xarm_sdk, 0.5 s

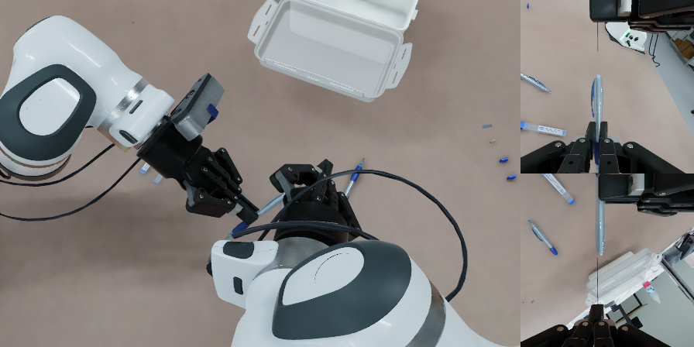R 287 -88 206, 84 -20 -50, 47 74 49, 1. L 262 6 121, -47 -73 -51, -84 19 50, 8. Camera 0 -3 799, 43 -1 -90, 0 -100 1
right.set_servo_cartesian([286.8, -88.4, 206.4, 135.8, 45.6, 112.9])
right.set_gripper_position(7)
left.set_servo_cartesian([262.3, 6.3, 120.8, 135.4, -44.7, -68.2])
left.set_gripper_position(77)

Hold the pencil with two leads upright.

right.set_servo_cartesian([287.6, -84.2, 206.6, 135.4, 45.7, 112.8])
right.set_gripper_position(3)
left.set_servo_cartesian([262.5, 6.4, 120.7, 135.4, -44.6, -68.2])
left.set_gripper_position(49)
